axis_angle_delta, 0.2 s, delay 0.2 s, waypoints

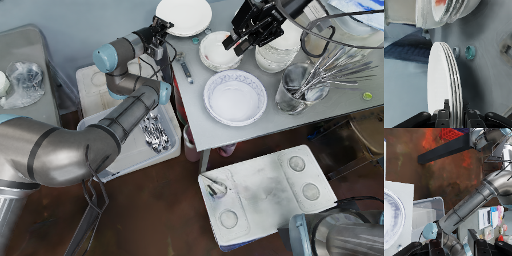R 470 -211 334, 0 71 -70, 0 70 71, 40. L 839 -153 58, 51 -79 -33, -18 28 -94, 18. Camera 148 -4 756, 37 -13 -92, -32 -95 0

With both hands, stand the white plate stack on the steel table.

right position: 0.0 0.1 0.0; rotation: -0.43 0.65 -0.63 0.3; gripper: 4.0
left position: 0.1 -0.1 -1.0; rotation: -0.78 -0.61 0.14 0.5; gripper: 0.0
